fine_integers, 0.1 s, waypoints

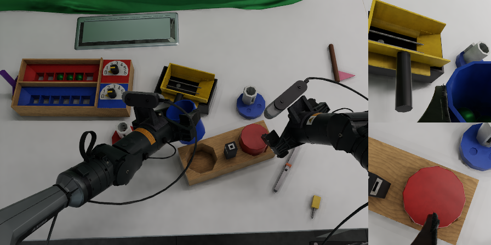R 279 -181 128, 40 29 -87, 62 -79 2, 83. L 306 33 160, 65 -54 -54, -34 -84 43, 64. Camera -13 15 858, 39 2 -92, -4 -100 -4
27854,-18121,12771,-27444,-9564,-7299,8265,30609,3286,15966,23449,-1881,10528,6387

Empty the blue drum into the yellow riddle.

27862,-18134,12746,-27364,-9691,-7299,8374,34494,3147,16790,24773,2028,8084,5172
